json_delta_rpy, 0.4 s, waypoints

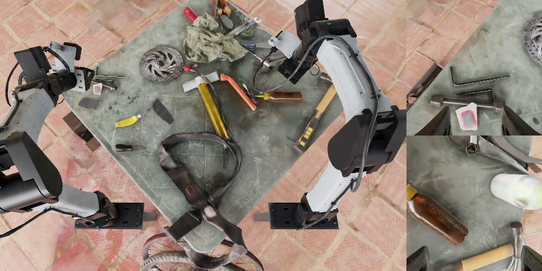R 437 -277 172, 31 -13 -94, 68 -66 32, 74. L 438 391 146, 72 -14 -68, -19 -98 0, 43. Camera -11 6 828, 32 0 -95, 0 -100 0

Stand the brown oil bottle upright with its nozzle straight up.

{"right": {"position": {"x": -15.7, "y": 14.4, "z": -33.6}, "rotation": {"roll": -4.9, "pitch": 21.5, "yaw": 28.1}, "grip": 0.68}, "left": {"rotation": {"roll": 0.0, "pitch": -0.1, "yaw": 0.0}}}
